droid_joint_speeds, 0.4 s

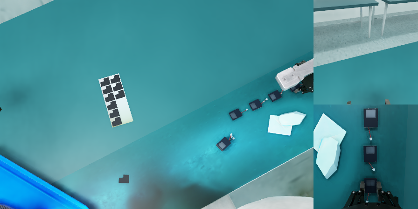R joints 53 86 -81 -87 10 -4 60, 307 -460 17, 1 20 -98, 100 -1 1, 23. L joints -16 30 -5 -95 -14 55 -29, 569 326 156, 79 -24 -57, -27 -96 2, 69. Camera 178 42 976, 25 -12 -96, -43 -90 0

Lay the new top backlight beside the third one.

[0.00, 0.00, 0.00, 0.01, 0.00, 0.00, 0.00, 0.45, 0.00, 0.00, 0.00, 0.00, 0.00, 0.00, 0.00, 0.00]
